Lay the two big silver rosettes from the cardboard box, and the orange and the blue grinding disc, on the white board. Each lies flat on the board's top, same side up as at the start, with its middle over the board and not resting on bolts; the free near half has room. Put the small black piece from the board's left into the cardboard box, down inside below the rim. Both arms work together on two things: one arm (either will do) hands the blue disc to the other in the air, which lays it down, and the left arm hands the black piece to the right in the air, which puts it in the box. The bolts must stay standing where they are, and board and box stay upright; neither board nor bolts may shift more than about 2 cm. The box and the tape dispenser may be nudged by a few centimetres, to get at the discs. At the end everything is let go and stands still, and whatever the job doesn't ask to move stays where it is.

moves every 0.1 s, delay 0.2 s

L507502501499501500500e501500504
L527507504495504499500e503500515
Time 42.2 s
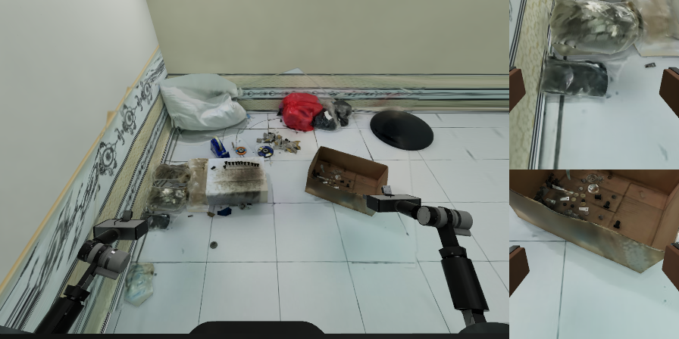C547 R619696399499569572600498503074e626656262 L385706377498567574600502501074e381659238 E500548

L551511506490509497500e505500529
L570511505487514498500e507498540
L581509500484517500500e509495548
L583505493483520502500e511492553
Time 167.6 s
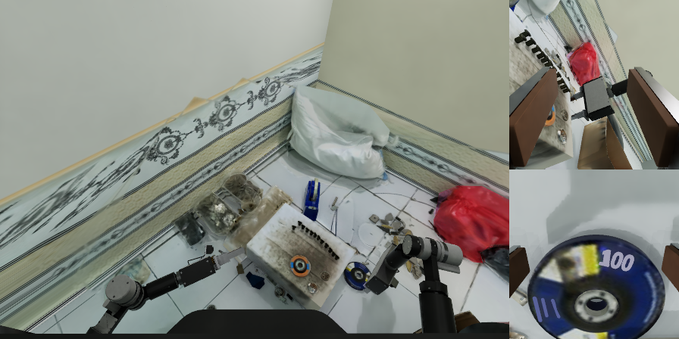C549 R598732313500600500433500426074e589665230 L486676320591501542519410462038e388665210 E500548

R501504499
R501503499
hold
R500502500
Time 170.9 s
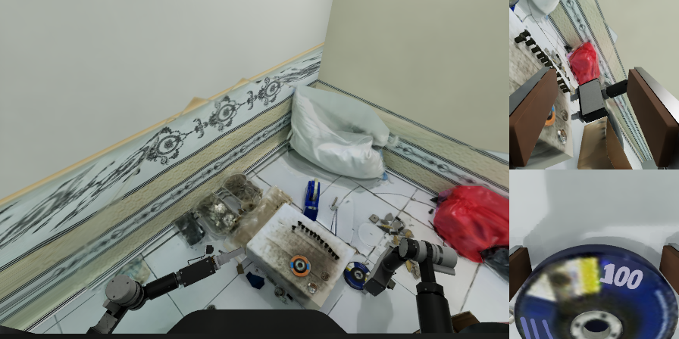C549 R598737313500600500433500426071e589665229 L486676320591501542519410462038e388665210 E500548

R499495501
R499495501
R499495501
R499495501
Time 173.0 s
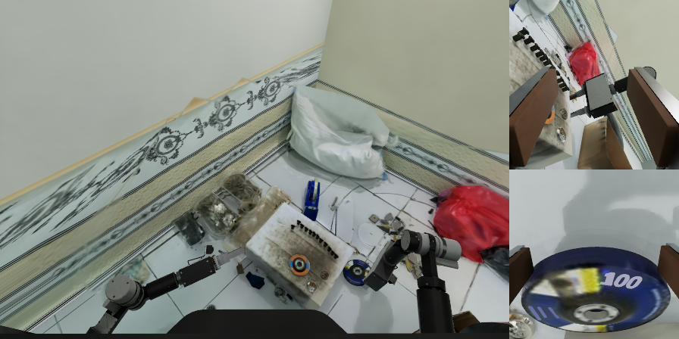C549 R596729315500600500433500426069e588664232 L486676320591501542519410462038e388665210 E500548

R499498500500500500505
R498496501
R498495502
R497494502
R497494502
R497494503
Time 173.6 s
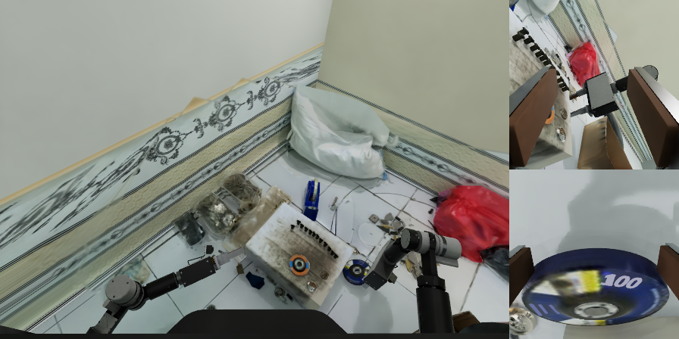C549 R596727315500600500432500426068e588664232 L486676320591501542519410462038e388665210 E500548

R497494503
R497494503
R498497502
Re505501500
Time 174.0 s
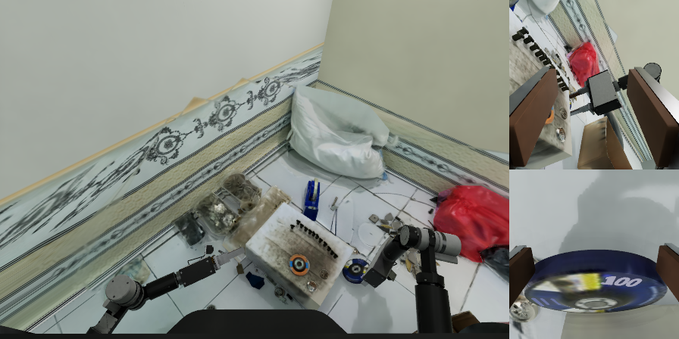C549 R595724316500600500433500426067e587664234 L486676320591501542519410462038e388665210 E500548

Re505501499
hold
hold
hold
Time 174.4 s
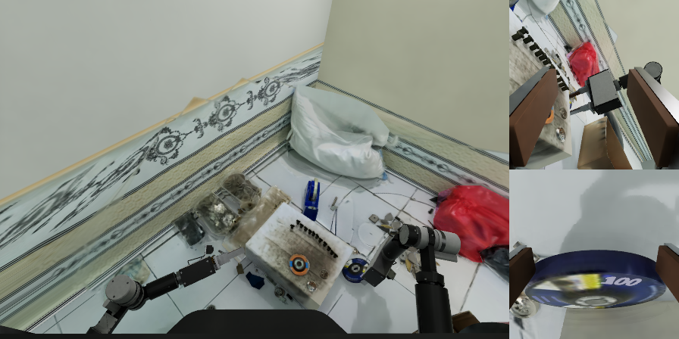C549 R594724317500600500433500426067e588664234 L486676320591501542519410462038e388665210 E500548

R499499501500500500505
R499498501
R498496502
R497495503
R496495503
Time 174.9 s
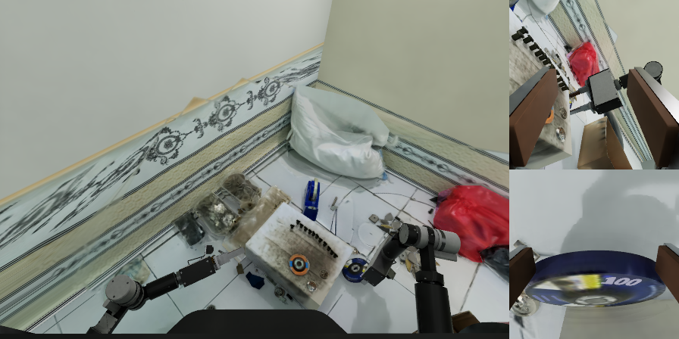C549 R594723317500600500433500426066e588664234 L486676320591501542519410462038e388665210 E500548

R496496503
R497496504
R497496504
R498498502
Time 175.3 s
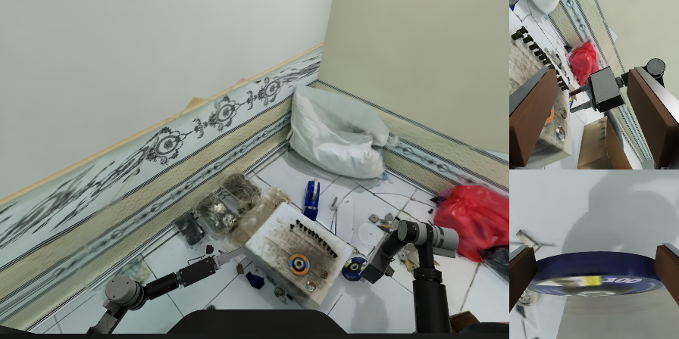C549 R592721318500600500433500426065e587664236 L486676320591501542519410462038e388665210 E500548

Re505501500
Re505501499
hold
hold
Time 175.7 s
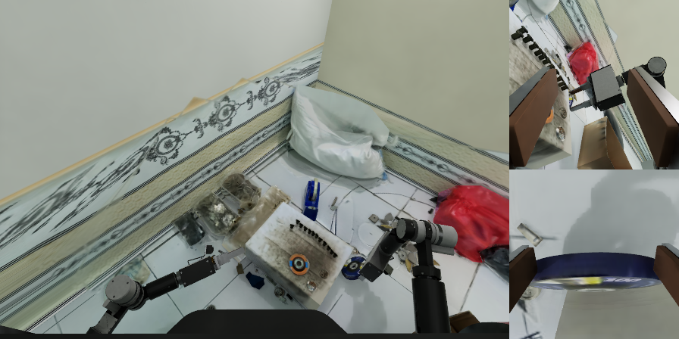C549 R592720319500600500433500426065e587664237 L486676320591501542519410462038e388665210 E500548

hold
R499499501500500500505
R498498502
R497497503
R496496504
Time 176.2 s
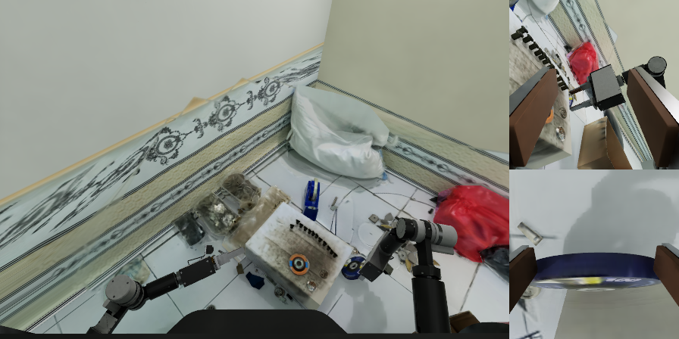C549 R591720319500600500433500426065e588664237 L486676320591501542519410462038e388665210 E500548

R496497503
R497498502
R498499501
R499499501
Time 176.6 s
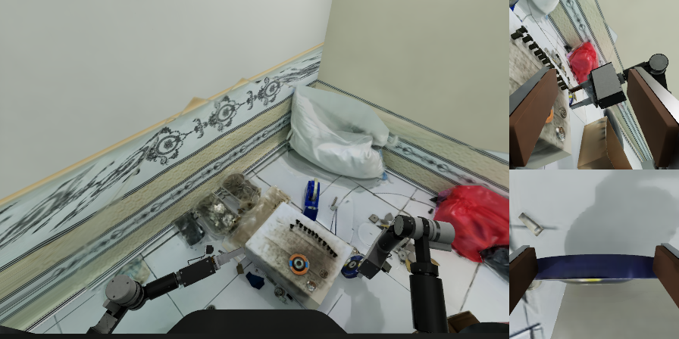C549 R590719321500600500433500426064e587664239 L486676320591501542519410462038e388665210 E500548

R499499501e506501502
R498499501e506501502
hold
R499499501
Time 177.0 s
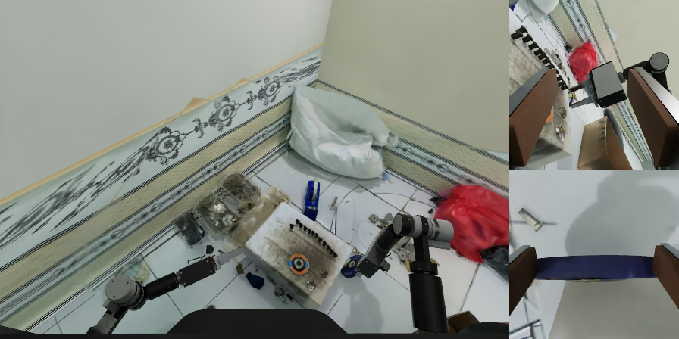C549 R589718321500600500433500426063e588664239 L486676320591501542519410462038e388665210 E500548

R499499501
R499499501
R498499502
R498499502
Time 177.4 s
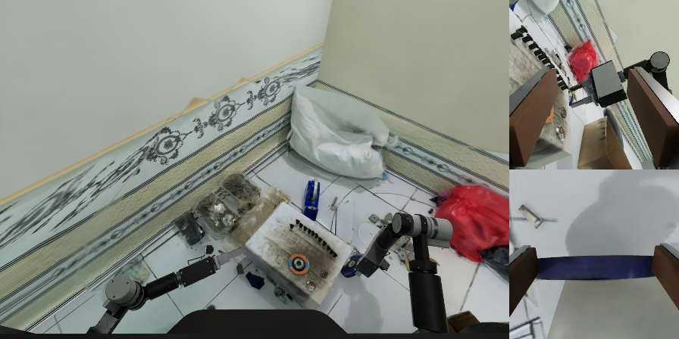C549 R589718322500600500433500426063e588664240 L486676320591501542519410462038e388665210 E500548

hold
hold
hold
hold
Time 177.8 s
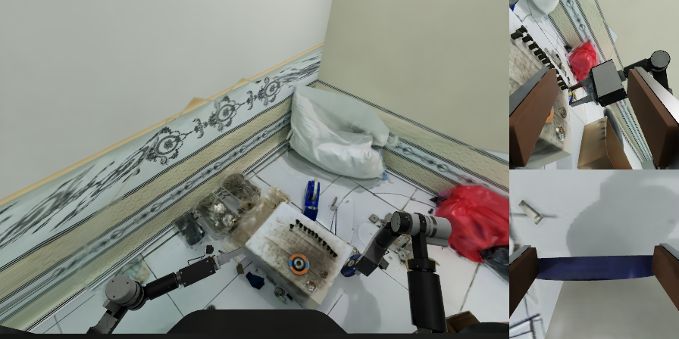C549 R588718322500600500433500426062e587664241 L486676320591501542519410462038e388665210 E500548

hold
R499499501500500500505
R498499502
hold
R499499501
R498499501
R498500501
